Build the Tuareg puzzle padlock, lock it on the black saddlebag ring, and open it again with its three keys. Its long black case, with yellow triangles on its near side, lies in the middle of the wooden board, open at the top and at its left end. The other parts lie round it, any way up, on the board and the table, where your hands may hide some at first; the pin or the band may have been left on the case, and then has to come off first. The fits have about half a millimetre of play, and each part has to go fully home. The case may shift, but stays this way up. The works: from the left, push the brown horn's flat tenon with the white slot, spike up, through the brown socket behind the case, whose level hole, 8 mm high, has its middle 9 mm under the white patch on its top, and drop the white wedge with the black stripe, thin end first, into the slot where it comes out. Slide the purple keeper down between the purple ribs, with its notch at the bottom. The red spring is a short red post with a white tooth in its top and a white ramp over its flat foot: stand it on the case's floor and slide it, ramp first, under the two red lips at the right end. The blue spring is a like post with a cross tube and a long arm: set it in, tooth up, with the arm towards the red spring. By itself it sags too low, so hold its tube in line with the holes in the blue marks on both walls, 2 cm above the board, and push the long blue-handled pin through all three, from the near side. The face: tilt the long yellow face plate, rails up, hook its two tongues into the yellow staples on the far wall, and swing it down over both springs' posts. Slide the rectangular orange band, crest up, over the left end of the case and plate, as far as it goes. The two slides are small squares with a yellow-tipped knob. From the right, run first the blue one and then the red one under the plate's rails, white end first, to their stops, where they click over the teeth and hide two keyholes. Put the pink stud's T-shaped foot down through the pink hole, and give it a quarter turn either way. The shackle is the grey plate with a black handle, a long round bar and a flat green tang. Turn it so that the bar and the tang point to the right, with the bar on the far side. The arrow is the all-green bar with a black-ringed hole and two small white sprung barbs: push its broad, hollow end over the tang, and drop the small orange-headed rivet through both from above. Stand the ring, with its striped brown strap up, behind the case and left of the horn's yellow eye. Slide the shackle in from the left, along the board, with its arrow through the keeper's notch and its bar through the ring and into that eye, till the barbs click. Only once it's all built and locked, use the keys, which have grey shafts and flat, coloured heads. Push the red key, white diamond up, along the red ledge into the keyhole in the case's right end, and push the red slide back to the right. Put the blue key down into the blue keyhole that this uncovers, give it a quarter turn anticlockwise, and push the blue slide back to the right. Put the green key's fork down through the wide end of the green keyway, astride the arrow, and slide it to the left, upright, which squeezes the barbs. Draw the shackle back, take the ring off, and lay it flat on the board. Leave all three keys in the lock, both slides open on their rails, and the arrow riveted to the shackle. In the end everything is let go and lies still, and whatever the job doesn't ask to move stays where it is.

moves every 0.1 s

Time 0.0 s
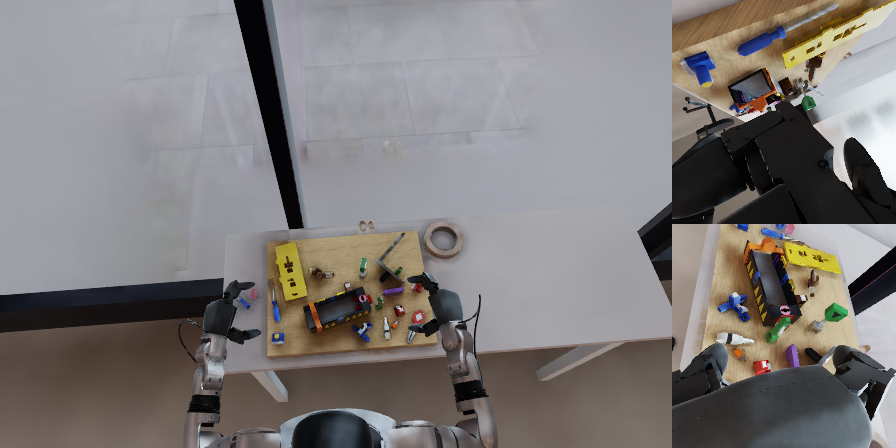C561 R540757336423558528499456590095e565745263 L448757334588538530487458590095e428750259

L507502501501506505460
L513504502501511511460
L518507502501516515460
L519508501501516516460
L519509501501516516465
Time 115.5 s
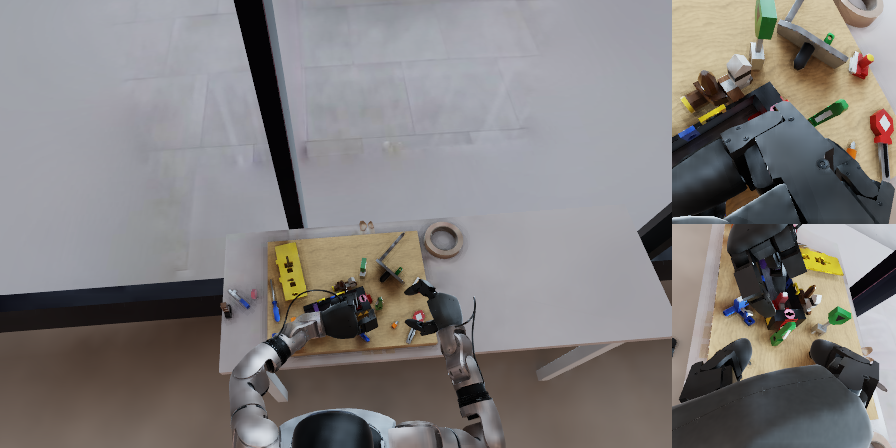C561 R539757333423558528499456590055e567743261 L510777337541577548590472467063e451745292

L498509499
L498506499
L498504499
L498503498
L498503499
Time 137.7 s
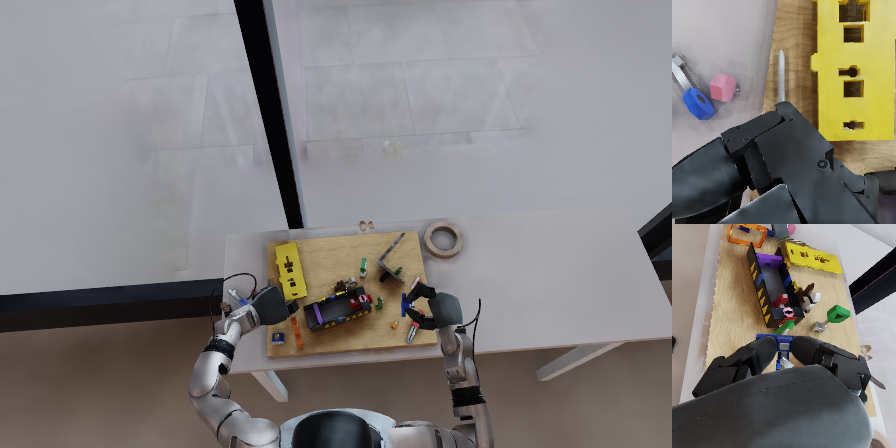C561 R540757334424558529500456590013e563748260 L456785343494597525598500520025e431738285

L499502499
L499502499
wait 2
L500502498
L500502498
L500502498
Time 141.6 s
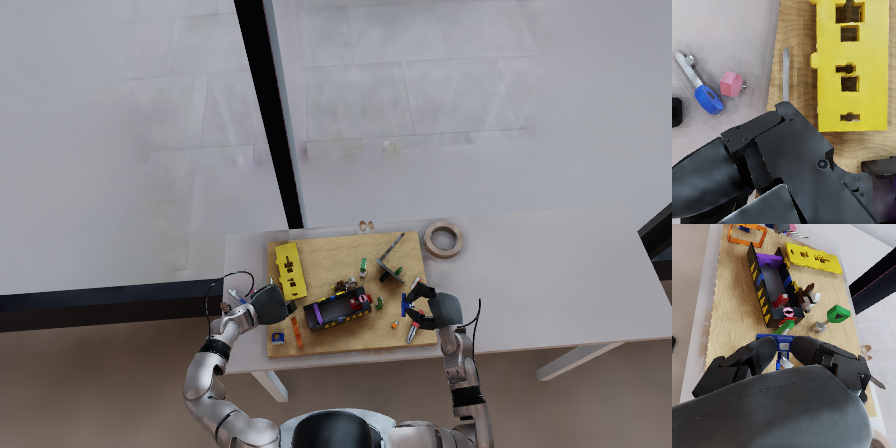C561 R540757334424559529500456590013e563748260 L455781342493597524598502520011e429736284

L500497502
hold
hold
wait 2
L511481492501501497493
L521463485502502495493
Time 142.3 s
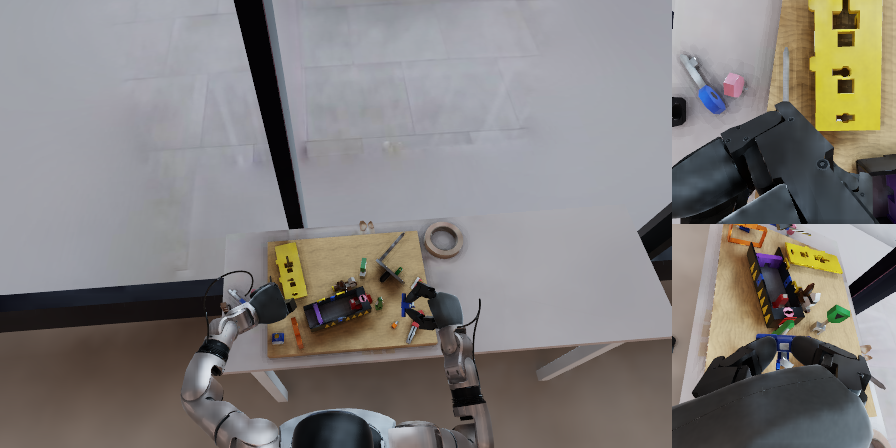C561 R540757334424559529500456590013e563748260 L456777341494597525598501520011e428735283

L532462479502504492493
L537473477501505491493
L536480477501504491493
L522487485501502494493
L523491484501502494493
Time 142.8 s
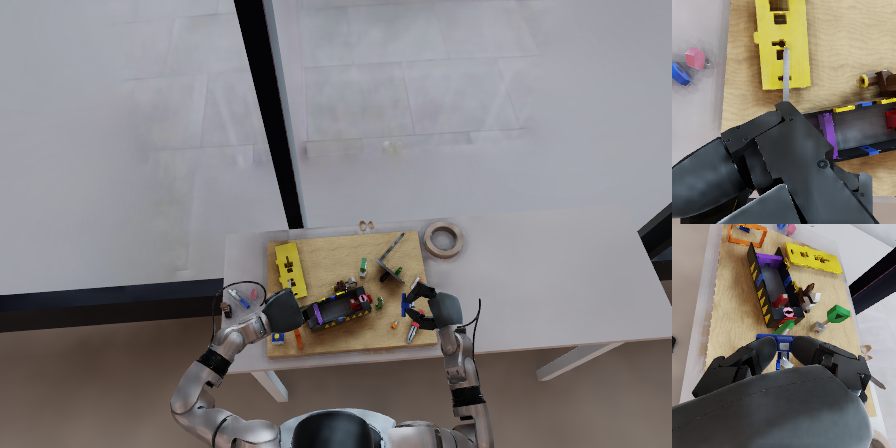C561 R540757334424559529500456590013e563748260 L469766333506596528598490515011e425735278

L526495481501502493493
L534494476501504491493
L524495483501503493493
L524496483501503494493
L527497480501503493493
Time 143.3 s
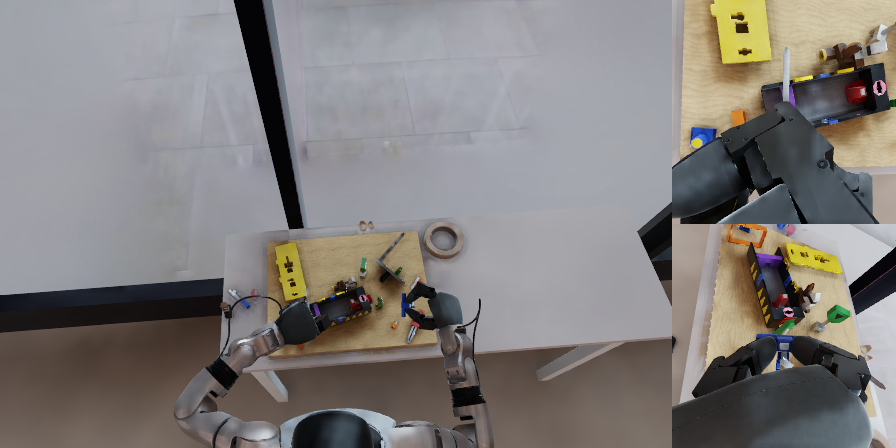C561 R540757334424559529500456590013e563748260 L481763326517594529597479511011e426739276

L534497475502503492493
L522499483502502495493
L522503483502503495493
L526507480501503495493
L531509475501504494493
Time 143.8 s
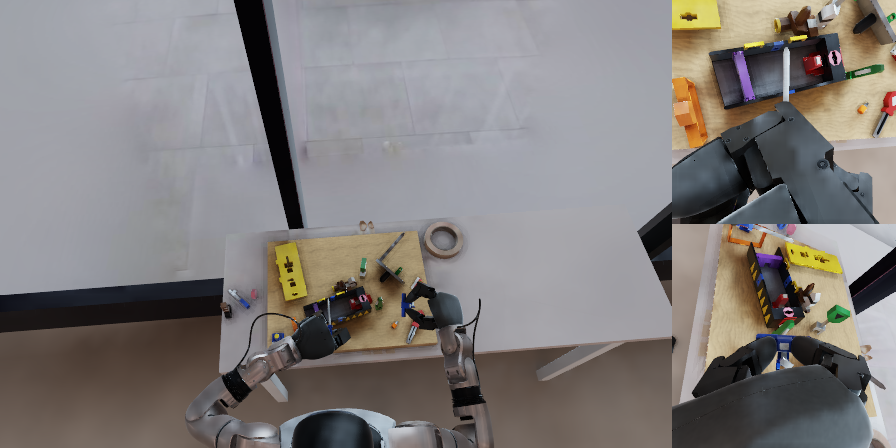C561 R540757334424559529500456590013e563748260 L493763318529591530595468506011e429746274

L522507482502503496493
L516511486502502497493
L514515488501502497493
L513517488500502498493
L510516490500502499493
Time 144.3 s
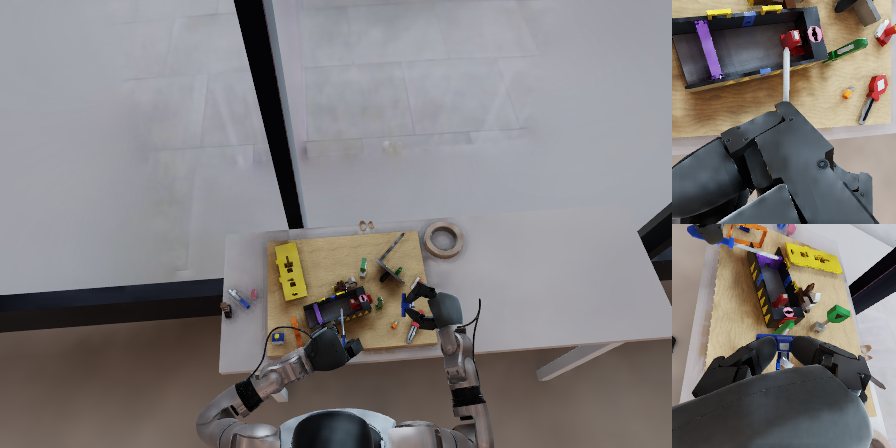C561 R540757334424559529500456590013e563748260 L500767313534589531593463504011e434751272

L509513490
L508511491500502499493
L508510491
L507510491500502498493
L508509491
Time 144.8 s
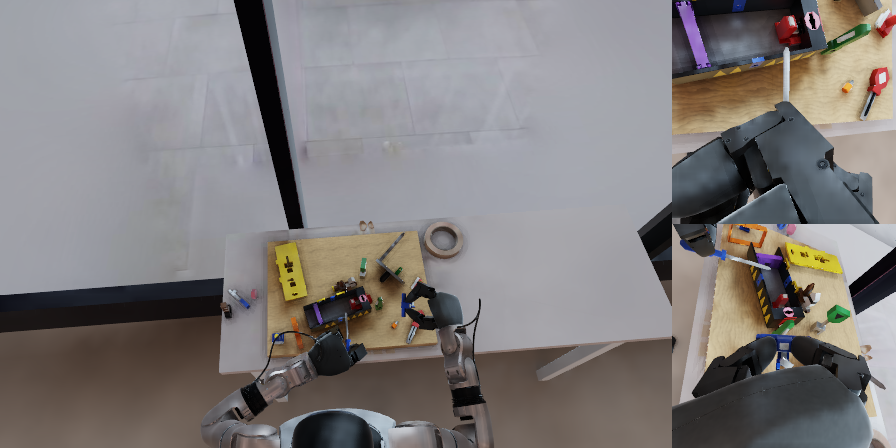C561 R540757334424559529500456590013e563748260 L502771312535588531592462503011e435753270

L507509491
L506506492
L505504492
L504503493
L503503493
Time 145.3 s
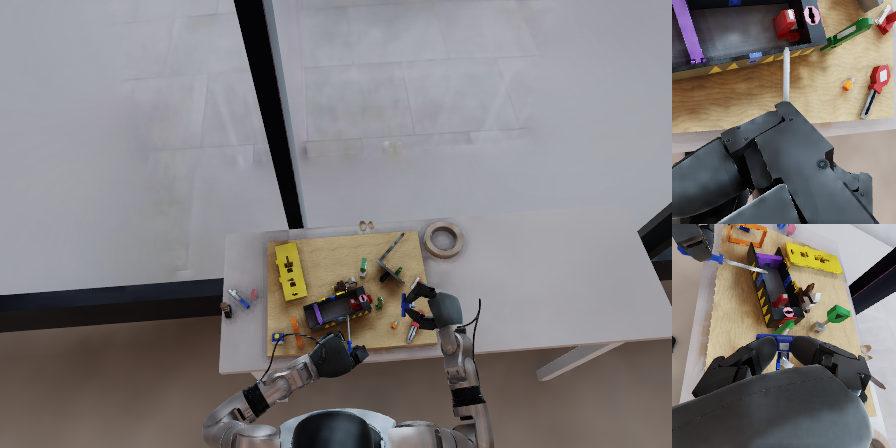C561 R540757334424559529500456590013e563748260 L503772311536588532592462502011e436754270

L503503493
L504503493
L503501495
L502500497
L501500498
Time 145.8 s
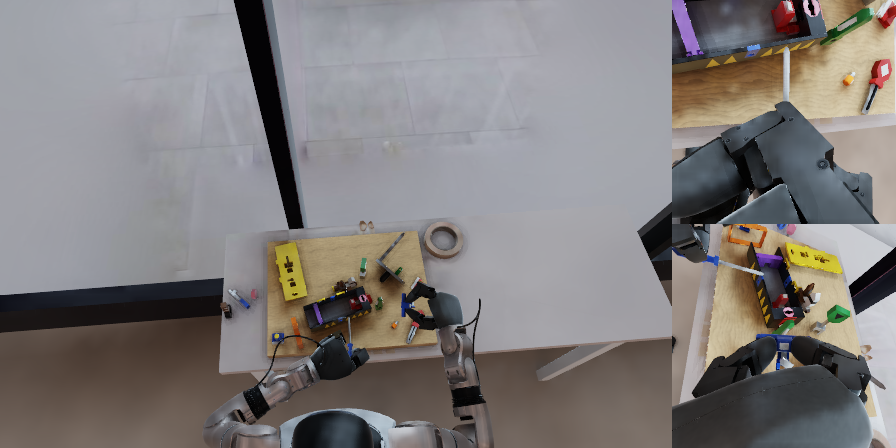C561 R540757334424559529500456590013e563748260 L503773310536588531592462502011e436754269

hold
hold
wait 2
L501505501499493500493
L502510502499486500493
L502514503498481501493
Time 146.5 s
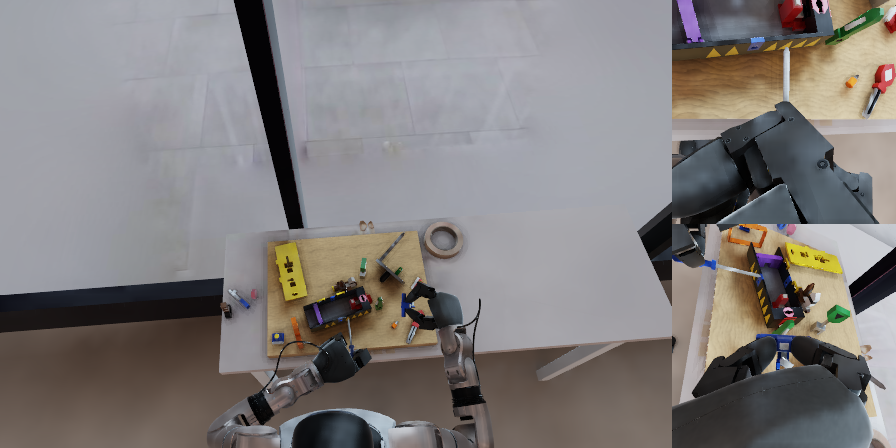C561 R540757334424559529500456590013e563748260 L505775310534588532591461511011e439757266

L500515505499481502493
L500512504499486502493
L499511503500491502493
L499511501500495502493
L499511500500497502493e501500502
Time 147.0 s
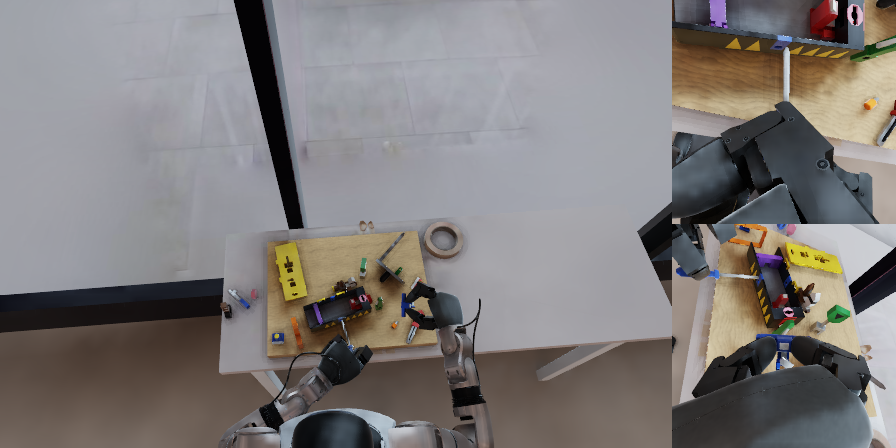C561 R540757334424559529500456590013e563748260 L505780311527589537589462527011e444760262

L500510500500498501493e500499504
L501509499499498500493
L501509499
L501505499
L501504499
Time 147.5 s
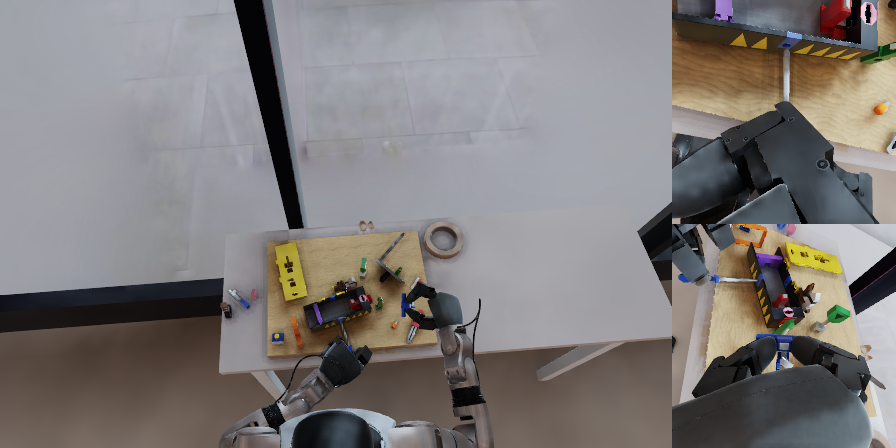C561 R540757334424559529500456590013e563748260 L504783311525589538588463529011e444760263

L501502498
L501502498
L501501498
L501501498
hold
hold
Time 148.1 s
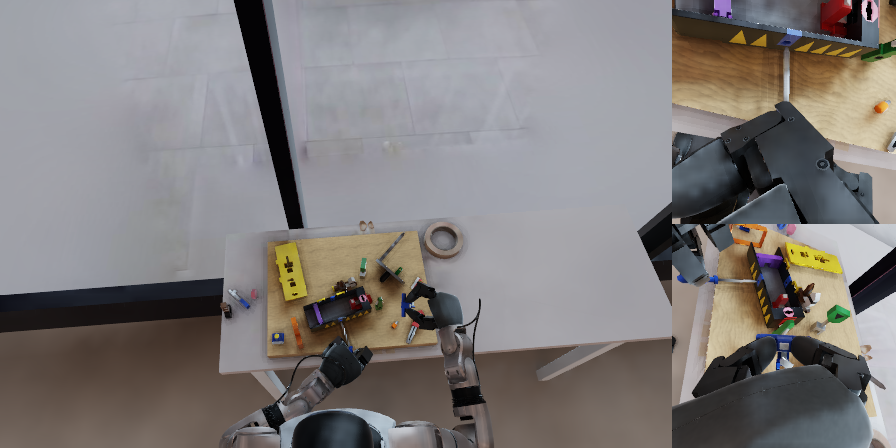C561 R540757334424559529500456590013e563748261 L505783311525589537588463529011e444760263

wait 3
R487500503497498493491
R473499506494496487491
R462500507491494482491
R461503506491495481491
R462507505490495481491
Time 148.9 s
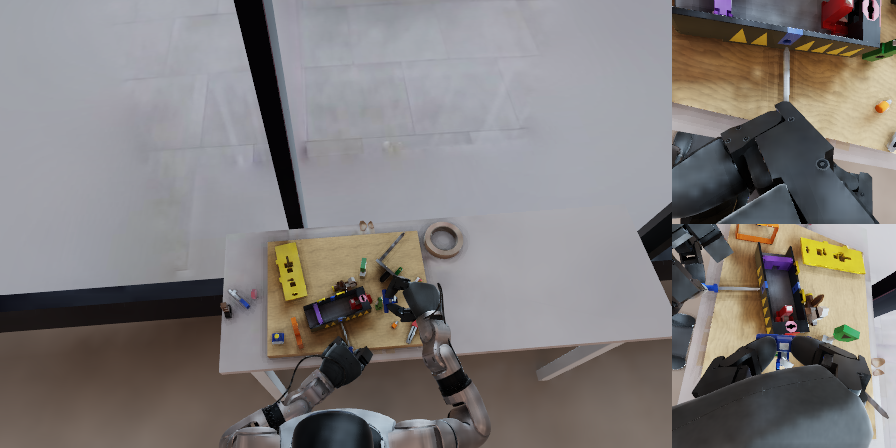C561 R527755337436575518485465592013e562746271 L505783311525589537588463529011e444760263

R462510505490495481491
R462514505490495480491
R463517505491496480491
R465521505491496480491
R468523505491496481491
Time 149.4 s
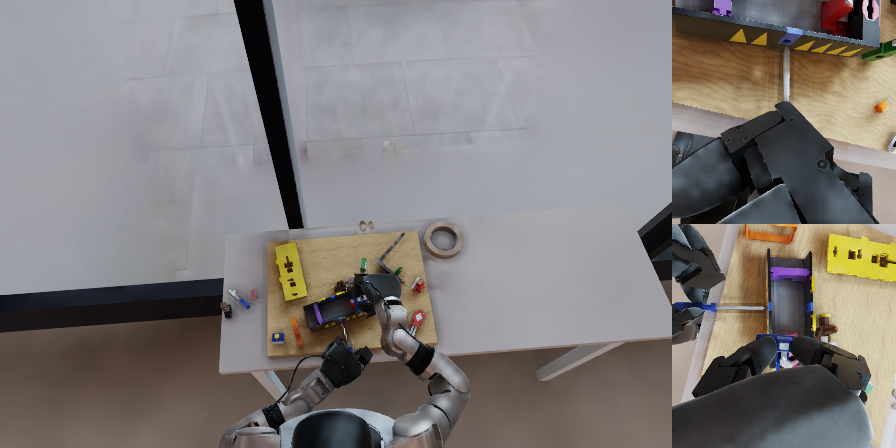C561 R509760339457590502469483593013e553743287 L505783311525589537588463529011e444760263

R480518504494498485491
R484516504496499487491
R484513505497498489491
R482511506497498490491
R487509506498499491491
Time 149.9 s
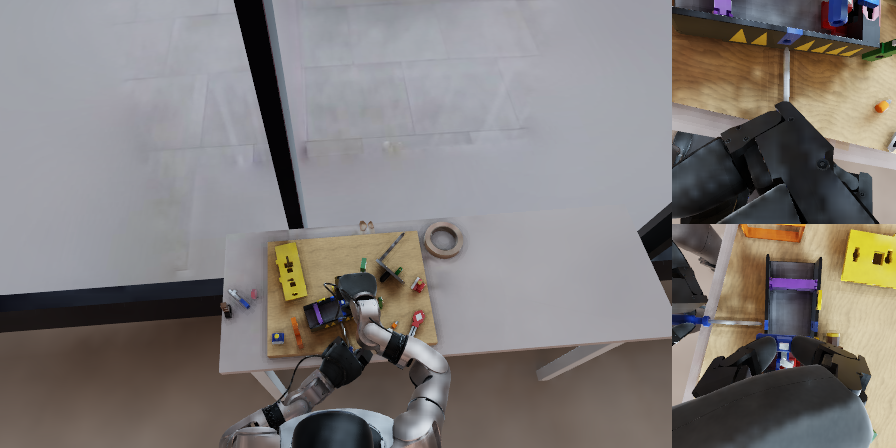C561 R500767340473596493463497593013e544741294 L505783311525589537588463529011e444760263

R491506504499499493491
R495505504500499495491
R496505503501499496491
R495504503502499497491
R495503504503499498491
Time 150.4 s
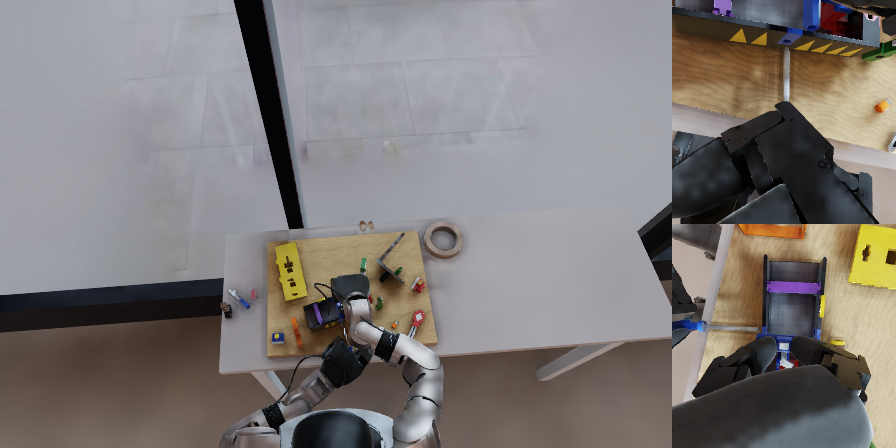C561 R498771340478597490463501593013e540741295 L505783311525589537588463529011e444760263

R495504504502499498491
R495505504502499498491
R497503503
R498499503
R498498502
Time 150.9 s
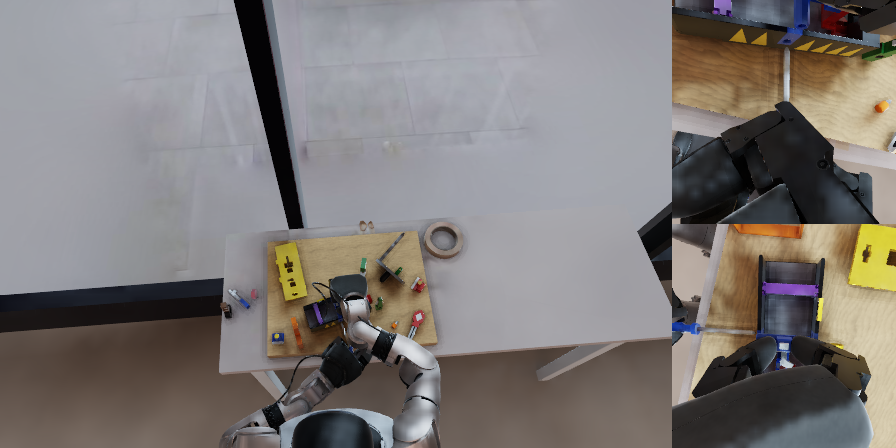C561 R497773341479597490462501593013e538741295 L505783311525589537588463529011e444760263

R498498502
R499498502
R498498502
R498498502
R499498502
R499498501
hold
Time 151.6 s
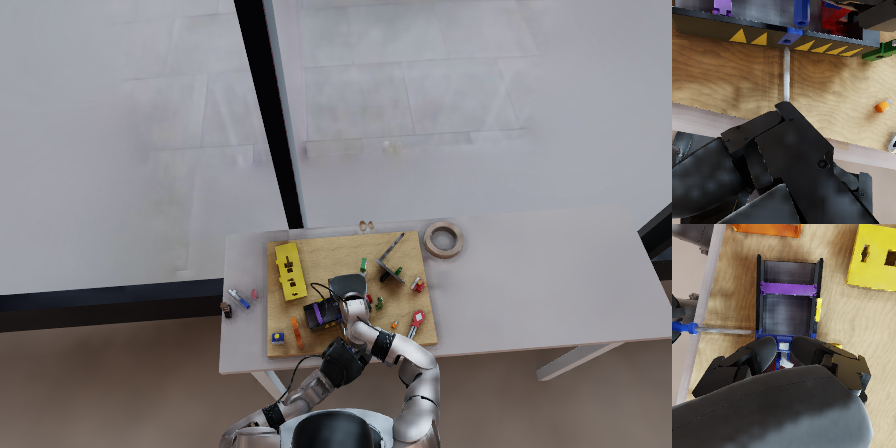C561 R497772341480598491462500592013e538741296 L505783311525589537588463529011e444760263

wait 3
R500501500
R500502500
R500502500
R500502499
R500502499
R501502499
R501502499
R501502500
hold
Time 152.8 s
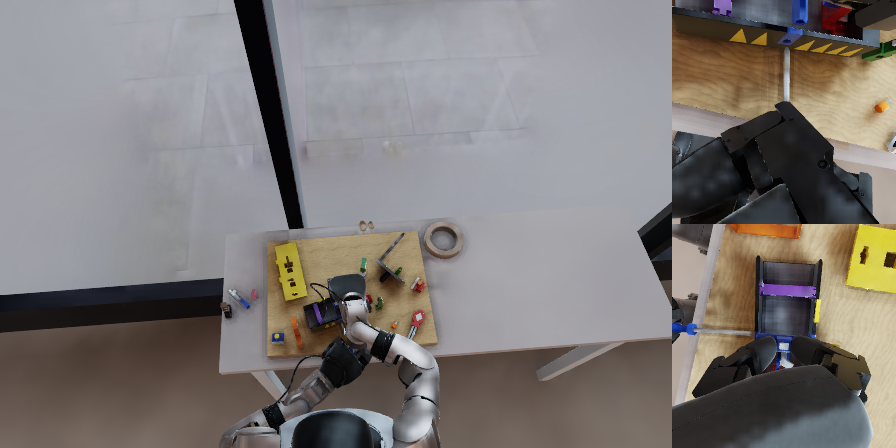C561 R497773341480598492462500592013e538742295 L505783311525589537588463529011e444760263

R501501500
hold
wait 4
R500502500
R500504500
R500504500
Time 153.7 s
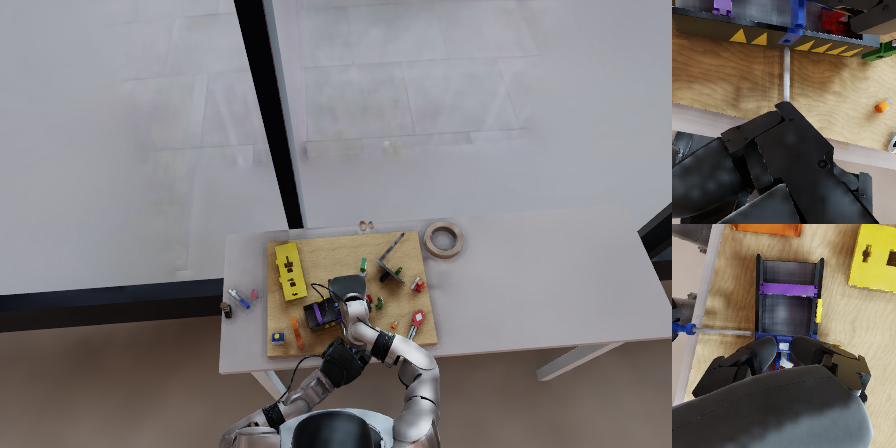C561 R497774341480598492461500592013e538742295 L505783311525589537588463529011e444760263

R500502500
hold
hold
R500504499
R501506499
R501506499
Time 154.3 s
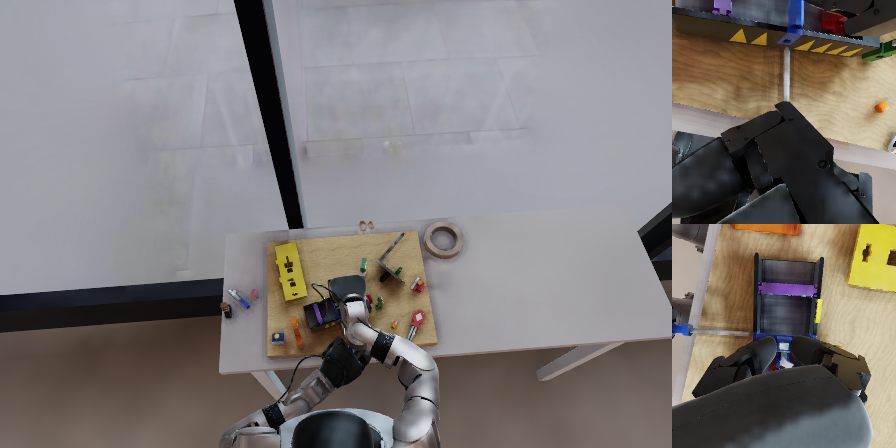C561 R497774341480598493461499592013e538742295 L505783311525589537588463529011e444760263

R501504499
R500503499
R500502499
hold
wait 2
R500504499
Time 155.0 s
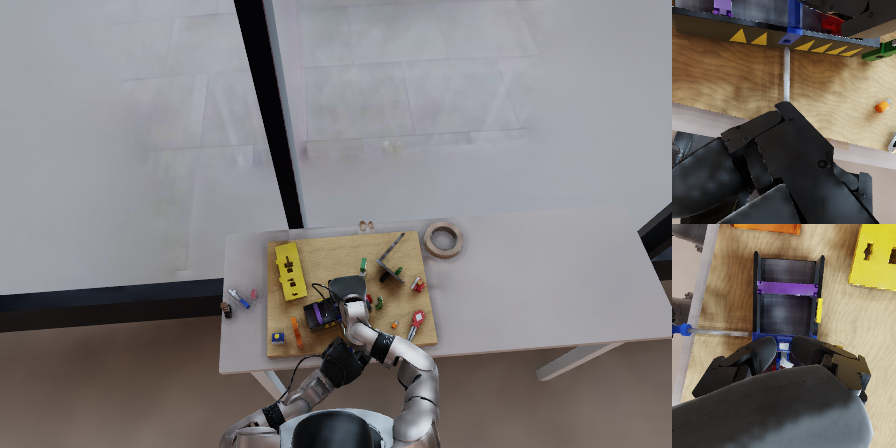C561 R497775341480598493462499592013e538743295 L505783311525589537588463529011e444760263

R500507499
R500507499
R500507500
R500508500
R500507500
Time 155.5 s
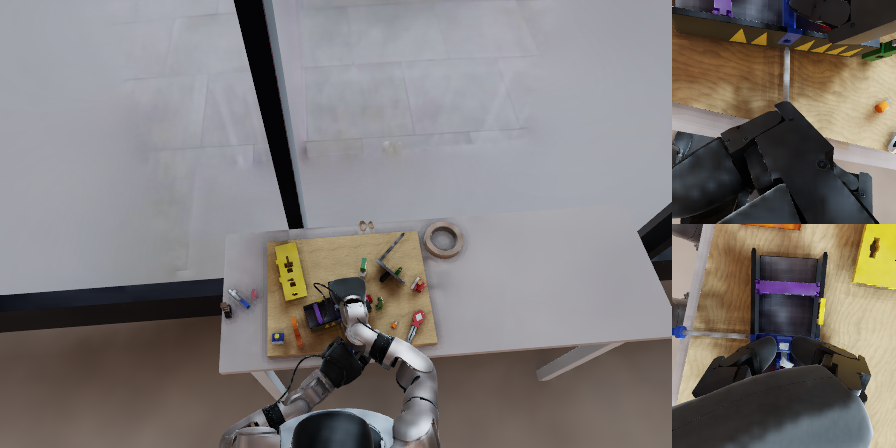C561 R497778341480598492462500592013e537744294 L505783311525589537588463529011e444760263

R500504500
hold
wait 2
R500499499500501500491
R499498500
hold
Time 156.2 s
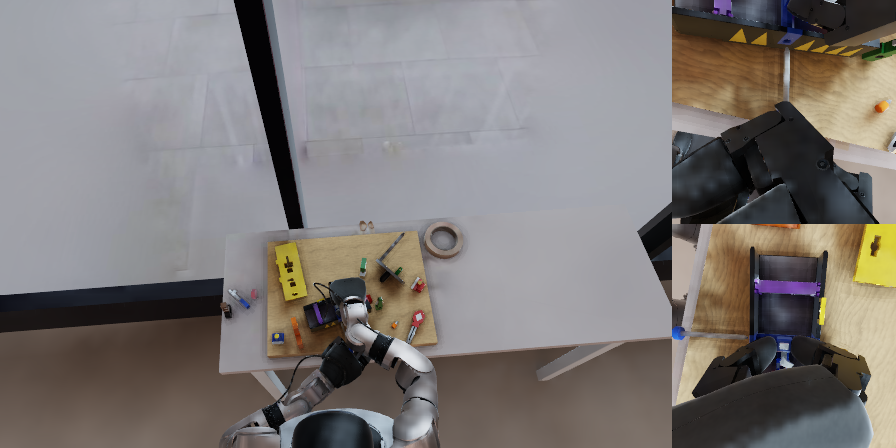C561 R497779341480598492463500593013e537744294 L505783311525589537588463529011e444760263

hold
hold
hold
hold
R499498501
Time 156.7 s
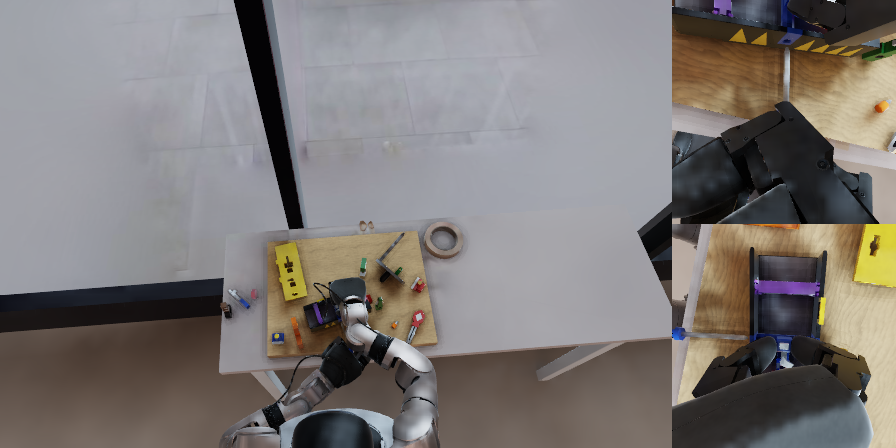C561 R497778341480598492463500593013e537744294 L505783311525589537588463529011e444760263

hold
hold
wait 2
R501500501
R501501502
R501501502
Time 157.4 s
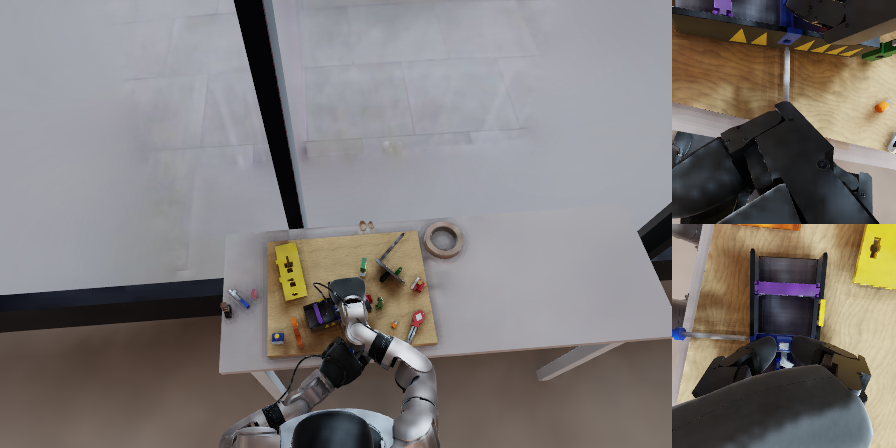C561 R497778341481598491462501593013e536744294 L505783311525589537588463529011e444760263

R501501502
hold
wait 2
L499500501
L498500503
L499500503
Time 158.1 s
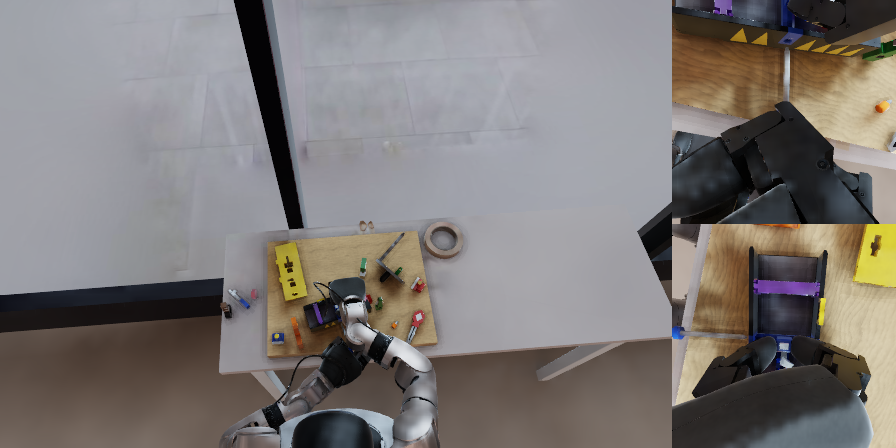C561 R497779342481598491462501593013e536744294 L505783311525590537588463529011e444760263

L499500503
L499500502
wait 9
L501499500
hold
hold
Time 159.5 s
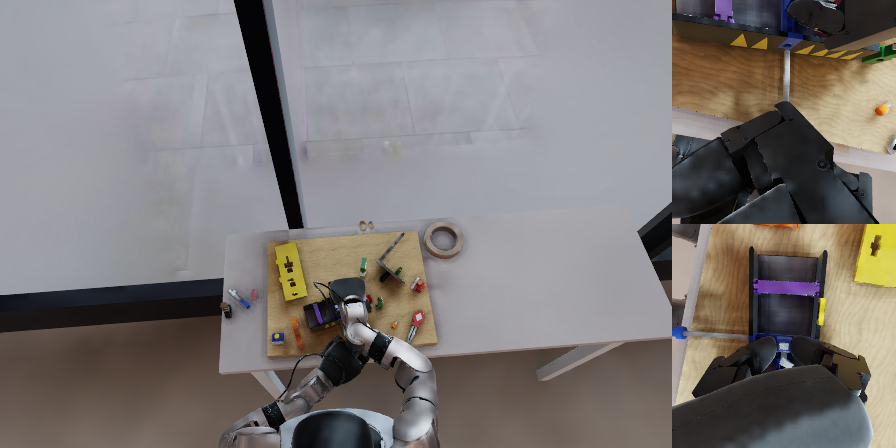C561 R497779342481598491462501593013e536744294 L504783312525589537588463529011e444760263

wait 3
L500499502
L499499503
L499500503
L499501502
hold
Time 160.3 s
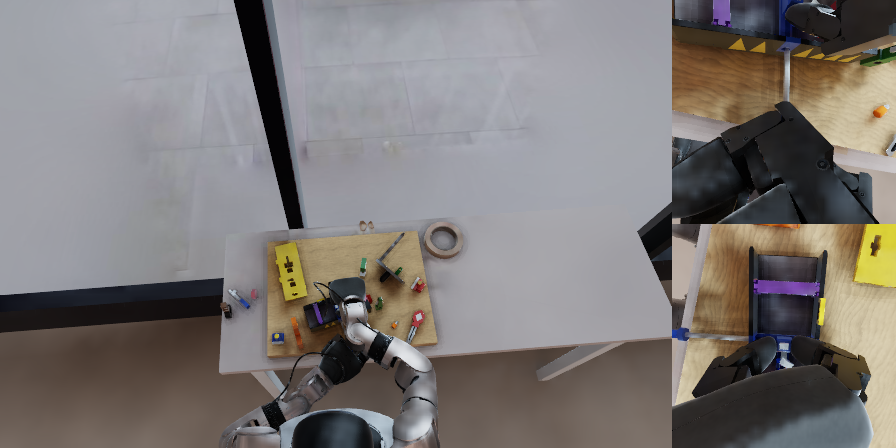C561 R497779342481598491462501593013e536744294 L504783312525589537588463529011e444760264

hold
hold
L499501502
L499500502
hold
hold
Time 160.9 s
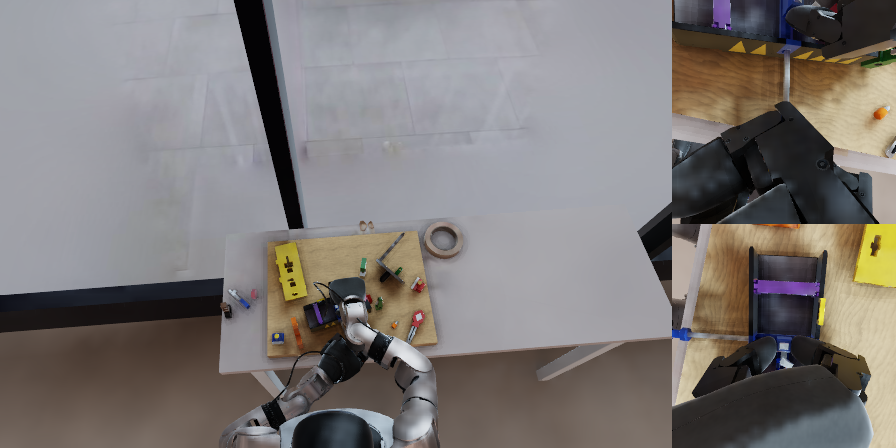C561 R497779342481598491462501593013e536744294 L504783313525589537588463529011e444760264

hold
L499500501
L499500502
L499500502
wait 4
L500500502
L499500503
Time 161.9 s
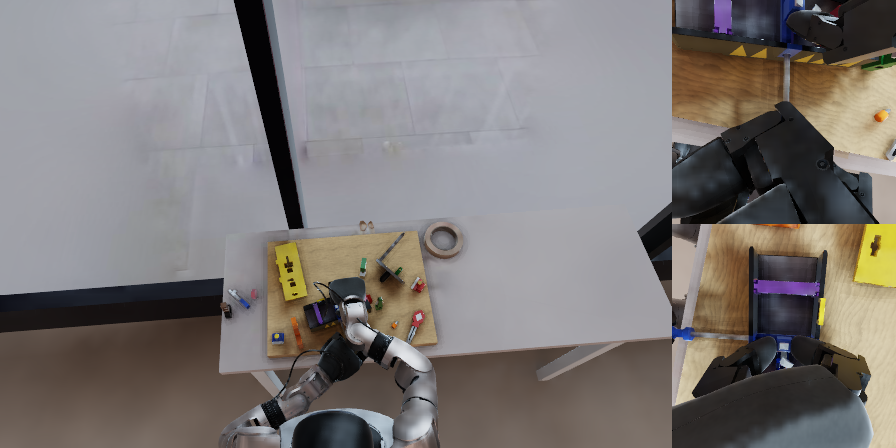C561 R497779342481598491462501593013e536744294 L504783314525590537588463529011e444760265

L499500502
hold
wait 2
L500500501
L500500502
hold
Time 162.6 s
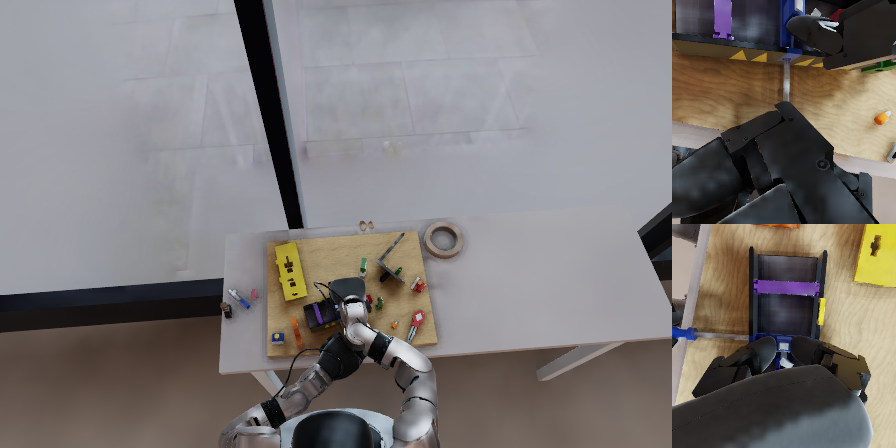C561 R497779342481598491462501593013e536744294 L504783314525590537588463529011e444760265

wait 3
L500500501
L499500502
L499500502
hold
hold
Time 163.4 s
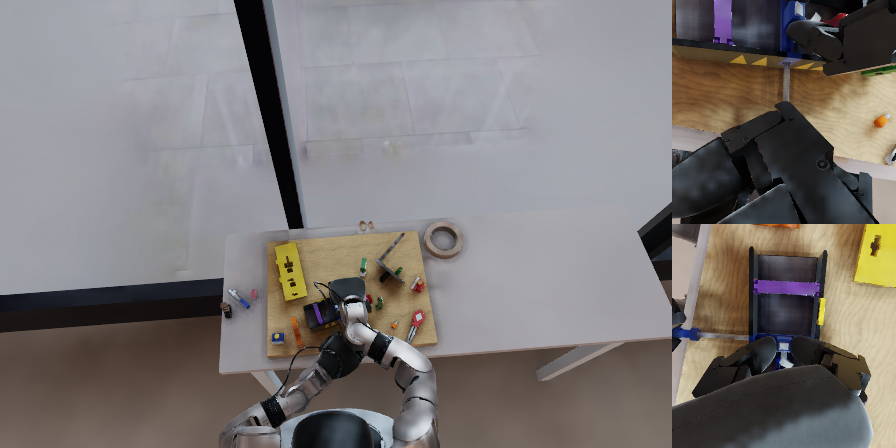C561 R497779342481598491462501593013e536744294 L503783315525589537588463529011e444759266

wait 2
L499500503
L498500506
L499500505
L499500502
hold
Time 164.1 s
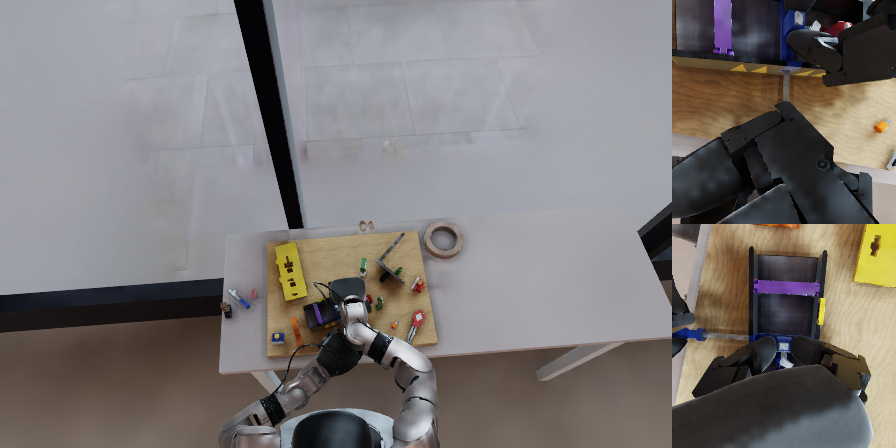C561 R497779342481598491462501593013e536744294 L503783316525589537588463529011e444759267

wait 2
L499500503
L498500506
L499500505
L499500502
hold
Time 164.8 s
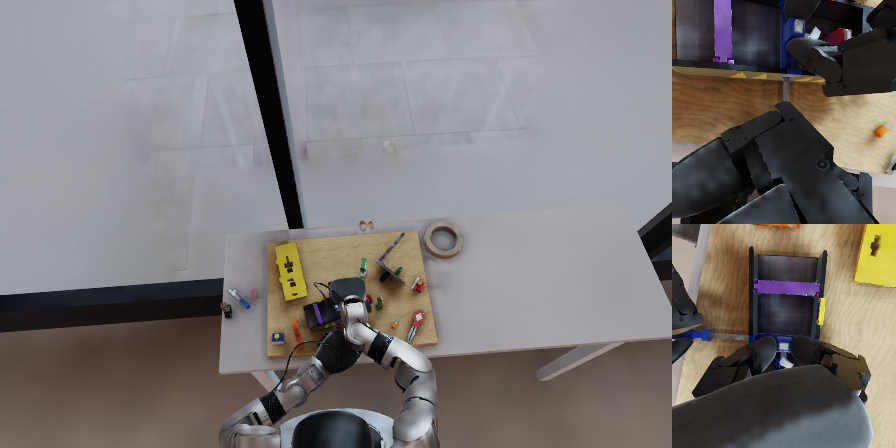C561 R497779342481598491462501593013e536744294 L502783318525589537588463529011e444759267

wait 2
R500499500500500500514
R500499500500500500512
R500499501500500500508
R500499501500500500505
R500499500500500500505
R500499500500500500505
R500499500500500500505
R501487501500500500505
